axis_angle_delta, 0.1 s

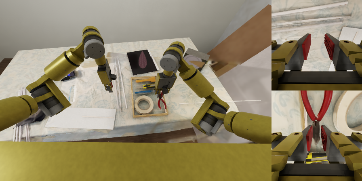R 432 -150 64, 0 1 -100, -12 99 1, 17. L 454 165 112, 1 0 -100, -100 -9 -1, 29. Base. Head 0 55. Camera 63 0 684, 55 1 -84, 1 -100 -1

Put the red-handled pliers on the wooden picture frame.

right position: -0.4 1.0 -1.6; rotation: -0.01 0.01 -1.00 2.1; gripper: 0.0
left position: 0.0 0.0 0.0; rotation: 0.67 0.02 0.74 0.2; gripper: 3.1
base: 0.0 0.0 0.0
